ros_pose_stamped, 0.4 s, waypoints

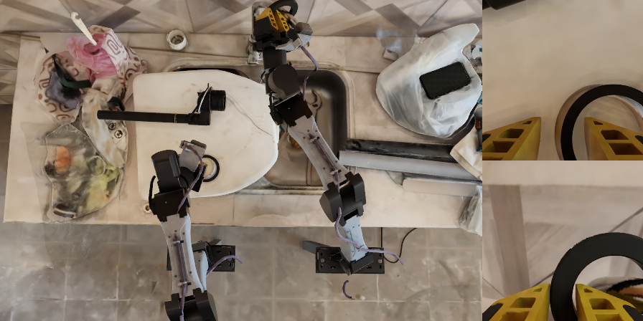R 607 43 388, 98 9 19, 20 -71 -67, 18. L 278 245 154, 54 -20 -82, -35 -94 0, 31. Camera 113 107 1343, 14 0 -99, 2 -100 0
right_pose: {position: {x: 0.6067, y: 0.0429, z: 0.3881}, orientation: {x: -0.604, y: 0.206, z: -0.702, w: 0.318}}
right_gripper: {position: 0.0177}
left_pose: {position: {x: 0.2777, y: 0.2446, z: 0.1542}, orientation: {x: 0.938, y: -0.170, z: 0.298, w: 0.052}}
left_gripper: {position: 0.0312}

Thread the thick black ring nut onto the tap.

right_pose: {position: {x: 0.6330, y: 0.0807, z: 0.3621}, orientation: {x: -0.659, y: -0.031, z: -0.734, w: 0.162}}
right_gripper: {position: 0.0000}
left_pose: {position: {x: 0.2775, y: 0.2447, z: 0.1543}, orientation: {x: 0.938, y: -0.169, z: 0.298, w: 0.051}}
left_gripper: {position: 0.0309}
